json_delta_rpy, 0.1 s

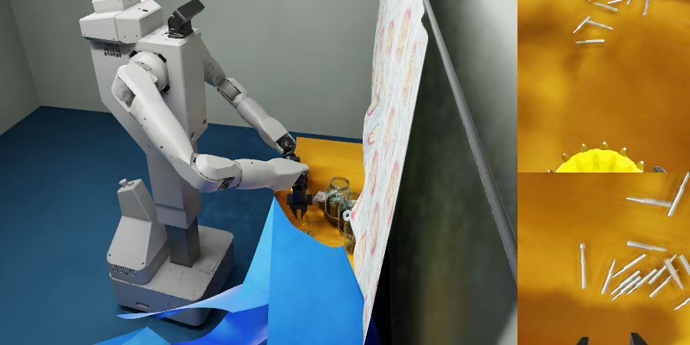R 592 -58 88, 3 1 -100, 97 25 3, 18. L 521 155 77, 41 -76 -50, -88 -48 1, 45. Base. Camera 885 -1493 1303, -26 78 -56, 95 31 0

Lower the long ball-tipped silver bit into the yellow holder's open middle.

{"right": {"position": {"x": -8.1, "y": -4.1, "z": -12.2}, "rotation": {"roll": -0.5, "pitch": 1.0, "yaw": 0.0}, "grip": 0.19}, "left": {"position": {"x": 0.4, "y": 1.7, "z": 0.2}, "rotation": {"roll": -0.1, "pitch": -0.2, "yaw": -0.2}, "grip": 0.39}}
